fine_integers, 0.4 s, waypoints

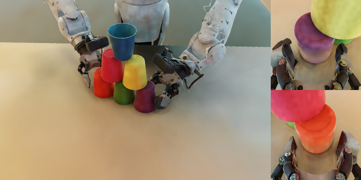R 345 -126 31, 76 45 -47, 51 -86 -1, 86. L 416 36 33, 45 -76 -46, -86 -51 1, 83. Camera 959 -10 595, -71 0 -70, 0 100 1
34526,-12575,3096,-23902,-6494,-14349,8619,41553,3597,3258,20164,-11411,12174,8330

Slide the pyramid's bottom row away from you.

35336,-12079,3079,-23891,-6523,-14315,8656,41971,2961,3142,20197,-11422,12145,8370
